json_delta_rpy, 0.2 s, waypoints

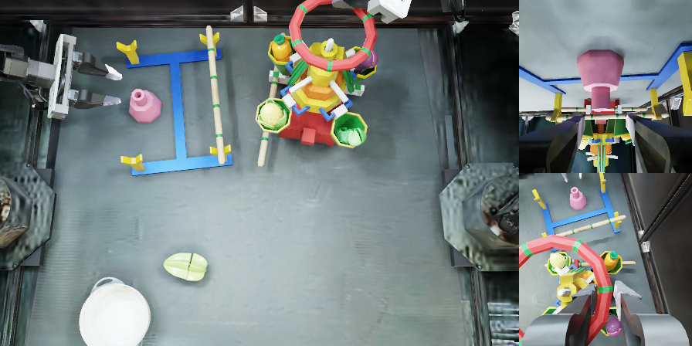R 272 -137 320, 9 51 -86, 98 -19 -1, 15. L 233 250 86, 2 -83 -55, 100 1 2, 39. Camera -151 -21 908, 26 0 -97, 0 -100 0

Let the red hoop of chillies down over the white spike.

{"right": {"position": {"x": -0.5, "y": -0.7, "z": -28.5}, "rotation": {"roll": -0.4, "pitch": 0.2, "yaw": 0.5}, "grip": 0.00}, "left": {"position": {"x": -5.8, "y": 0.6, "z": -6.4}, "rotation": {"roll": 0.2, "pitch": 1.6, "yaw": -0.4}, "grip": 0.65}}
